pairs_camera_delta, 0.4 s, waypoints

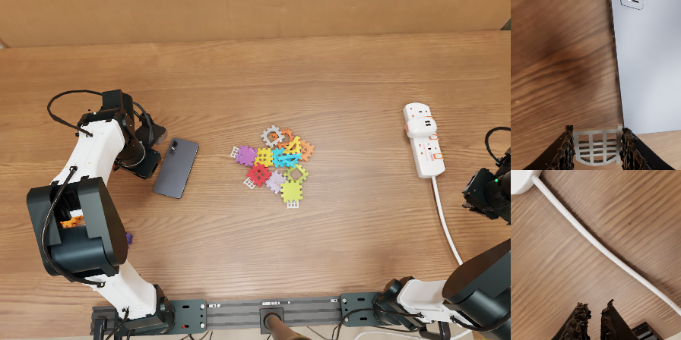R 458 74 779, 0 34 94, 77 60 -22, 5. L -272 -3 900, 0 33 95, 91 39 -13, 27. Camera 908, -1 -33 -94

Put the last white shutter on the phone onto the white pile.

R: rotation rx=+0.1 ry=+0.1 rz=+0.0 grip=-1 | L: position x=-96 y=+87 z=-44 rotation rx=+0.2 ry=+4.9 rz=+12.3 grip=-5
